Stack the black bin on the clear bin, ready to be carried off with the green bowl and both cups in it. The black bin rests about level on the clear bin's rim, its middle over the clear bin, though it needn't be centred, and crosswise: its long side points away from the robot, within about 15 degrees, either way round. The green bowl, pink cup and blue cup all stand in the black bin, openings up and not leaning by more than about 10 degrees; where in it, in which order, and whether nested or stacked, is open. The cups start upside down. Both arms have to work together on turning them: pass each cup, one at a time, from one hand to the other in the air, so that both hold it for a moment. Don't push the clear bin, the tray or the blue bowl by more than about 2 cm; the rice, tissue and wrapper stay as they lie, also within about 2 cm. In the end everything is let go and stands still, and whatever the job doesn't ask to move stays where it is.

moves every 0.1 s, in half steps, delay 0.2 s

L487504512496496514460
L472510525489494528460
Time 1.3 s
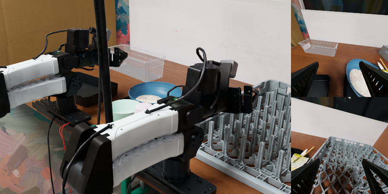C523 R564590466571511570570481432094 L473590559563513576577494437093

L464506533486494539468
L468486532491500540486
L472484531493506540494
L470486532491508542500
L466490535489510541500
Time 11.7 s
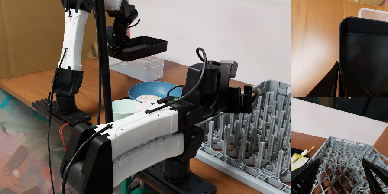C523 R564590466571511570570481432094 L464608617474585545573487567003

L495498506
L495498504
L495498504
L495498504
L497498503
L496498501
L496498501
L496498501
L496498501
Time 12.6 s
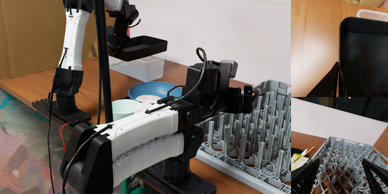C523 R564590466571511570570481432094 L464608618473585546572486568003

L496498501
L496498501
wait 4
L500498500501500502538
L500498500500500500538
L502500499500502500522
L505502496
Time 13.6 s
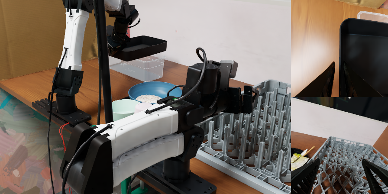C523 R564590466571511570570481432094 L463608619472584546572487568039

L507502496
L507502496
R495502504496494501500 L513478482
R488506508490488503500 L522454467
R482504511488482501500 L530428458503504495500
R484492511491486498500 L535424475510504493500
R481482514493482496500 L534422467514512490500
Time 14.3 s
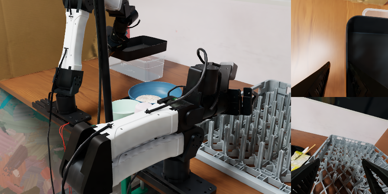C523 R563594466568517572573480435094 L463606614469586541573493568040

R479480514490480495500 L529432448510522493500
R477482515490478495500 L527446436505526494500
R475482515488476495500 L524468426501536496500
R472484519484472496500 L521492421498546499500
R469486522482468497500 L518510420496554499500
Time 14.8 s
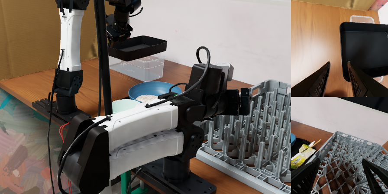C523 R559596468559524577580477446094 L468593607478583551579484559040

R467486522482466497500 L521514421496558499500
R465486523484466496500 L519522424496560499500
R467484522484466494500 L520528425496562499500
R467484524484466494500 L520530425494564500500
R465484525484464494500 L522530425494564500500
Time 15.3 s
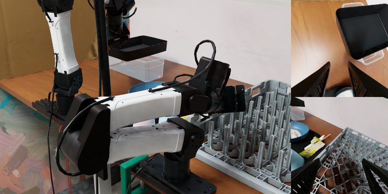C523 R553599471543538582590474465094 L468595593496583556593483533040

R467486524484464494500 L522530425496566499500
R465486525484464494500 L522530425498566499500
R466486527484462494500 L520530425498566499500
R466484527486464496500 L520530425497564497500
R468486526486464496500 L520530425497564497500
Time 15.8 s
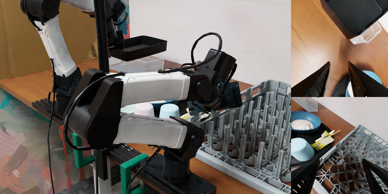C523 R547601474525552581596473488094 L470600581516583554598483498040

R468486526486464496500 L518530426499564496500
R470486525486464496500 L519530428499564496500
R470486525486464496500 L518530426498564494500
R470488525487466498500 L518530426498564494500
R470488525489466497500 L518530424498564494500
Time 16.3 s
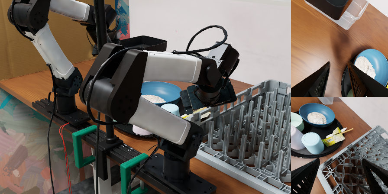C523 R542604477508564577597476510094 L470604570531583546593483468040

R472488525489466497500 L519530422498564494500
R472488525487466498500 L516532420498564494500
R472488527487466498500 L516530420500564492500
R474490526489468497500 L516530420500564492500
R476494526487468498500 L516528420500564492500
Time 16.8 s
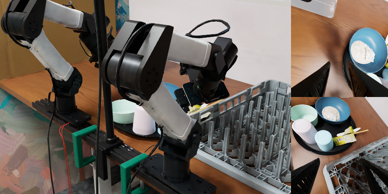C523 R534606480488576564592484536094 L471609557547583531574482436040

R478492525487468498500 L516526420500564492500
R479492527487468498500 L516526420499564490500
R479494527489468497500 L516526420499564490500
R487492520494478495500 L514518440499548490500
R489492520495480497500 L512514442499544490500
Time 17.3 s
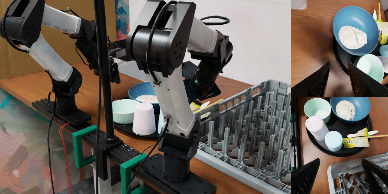C523 R528608483473583549583494555094 L472615544555583512547481414040

R487492518495480497500 L510514443499542490500
R485492521493480498500 L510518441497542490500
R492490517498484499500 L511512453497532490500
R495490518499486498500 L512510455497530490500
R494490516499488498500 L509510454495528491500
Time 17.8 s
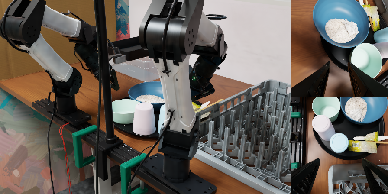C523 R525609484468586539576500565094 L472617538557582503529483406040

R492492515499488498500 L509512454493526492500
R492492515499488498500 L510510455493526492500
R494492514498488499500 L508510456493524492500
R494492516498488501500 L508512454493524492500
R496490516500490500500 L506512457491522492500
